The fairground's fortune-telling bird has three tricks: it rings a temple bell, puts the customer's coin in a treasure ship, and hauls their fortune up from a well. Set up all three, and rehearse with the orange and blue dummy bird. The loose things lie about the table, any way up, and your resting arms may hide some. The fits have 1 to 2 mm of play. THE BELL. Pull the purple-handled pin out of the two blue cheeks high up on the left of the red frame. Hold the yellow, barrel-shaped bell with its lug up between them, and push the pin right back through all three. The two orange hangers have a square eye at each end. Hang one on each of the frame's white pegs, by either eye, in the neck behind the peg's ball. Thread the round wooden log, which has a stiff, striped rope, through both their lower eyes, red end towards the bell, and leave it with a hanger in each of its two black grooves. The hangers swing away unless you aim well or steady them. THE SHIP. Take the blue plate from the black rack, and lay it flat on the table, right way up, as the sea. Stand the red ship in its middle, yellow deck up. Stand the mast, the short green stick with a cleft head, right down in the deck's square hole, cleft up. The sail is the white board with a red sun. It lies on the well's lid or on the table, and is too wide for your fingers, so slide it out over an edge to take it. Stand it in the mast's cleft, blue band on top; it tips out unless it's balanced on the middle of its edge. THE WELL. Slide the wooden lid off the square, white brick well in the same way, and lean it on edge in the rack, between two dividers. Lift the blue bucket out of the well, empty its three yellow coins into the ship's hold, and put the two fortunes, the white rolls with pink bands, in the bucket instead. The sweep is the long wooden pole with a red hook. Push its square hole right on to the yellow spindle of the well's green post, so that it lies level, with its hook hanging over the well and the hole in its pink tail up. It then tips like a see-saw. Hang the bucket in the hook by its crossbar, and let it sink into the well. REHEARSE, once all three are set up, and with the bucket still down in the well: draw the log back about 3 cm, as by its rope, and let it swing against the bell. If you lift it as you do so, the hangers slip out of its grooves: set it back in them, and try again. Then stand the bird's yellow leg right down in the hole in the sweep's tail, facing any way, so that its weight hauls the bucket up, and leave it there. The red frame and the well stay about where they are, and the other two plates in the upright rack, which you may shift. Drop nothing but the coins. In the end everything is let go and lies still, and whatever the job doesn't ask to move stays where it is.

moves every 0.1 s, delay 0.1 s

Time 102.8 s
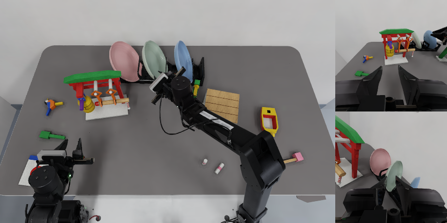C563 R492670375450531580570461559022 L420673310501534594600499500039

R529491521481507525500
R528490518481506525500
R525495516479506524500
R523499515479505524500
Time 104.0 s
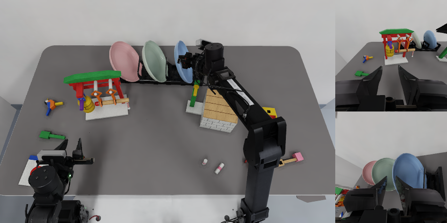C563 R515671396441544568577556530022 L420673310501534594600499500039

R499503500
R499503500
R500503500
R500503500
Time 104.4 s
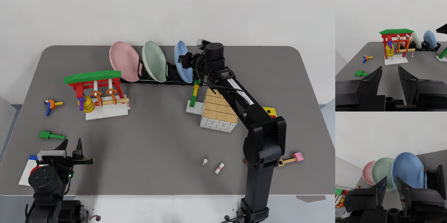C563 R515671396441544568576558529022 L420673310501534594600499500039

R500503500
R500503500
hold
hold
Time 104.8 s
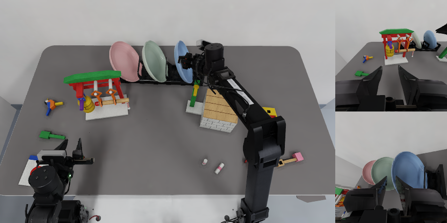C563 R514672396441544567576558529022 L420673310501534594600499500039

hold
hold
R498502503
R495504507
R492505510
